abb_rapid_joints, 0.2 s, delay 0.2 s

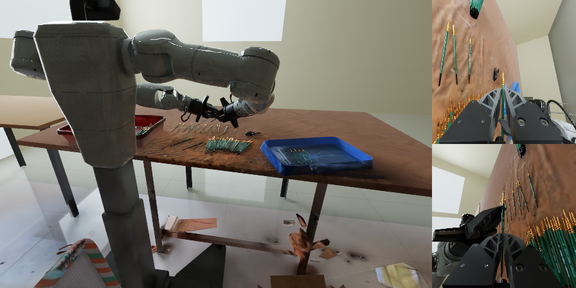R joints -158 -20 135 -104 125 43 17, 353 -318 118, 55 69 -47, -13 -48 -87, 3. L joints 26 -86 4 -81 -142 -8 15, 408 -320 120, 33 -87 -36, -10 -41 91, 3. Camera -618 -468 416, 90 14 -40, 16 -99 0
T_ROB_R: MoveAbsJ [-157.9,-19.6,135.0,-104.2,124.7,43.3,17.3], vmax, fine, tool0;
T_ROB_R: g_MoveTo 3.3;
T_ROB_L: MoveAbsJ [25.8,-85.5,3.9,-81.1,-141.6,-7.7,14.8], vmax, fine, tool0;
T_ROB_L: g_MoveTo 3.2;

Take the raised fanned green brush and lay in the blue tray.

T_ROB_R: MoveAbsJ [-158.2,-21.6,137.6,-103.9,120.7,45.7,17.2], vmax, fine, tool0;
T_ROB_R: g_MoveTo 0.0;
T_ROB_L: MoveAbsJ [24.1,-84.2,5.0,-83.9,-140.7,-7.7,17.9], vmax, fine, tool0;
T_ROB_L: g_MoveTo 14.1;
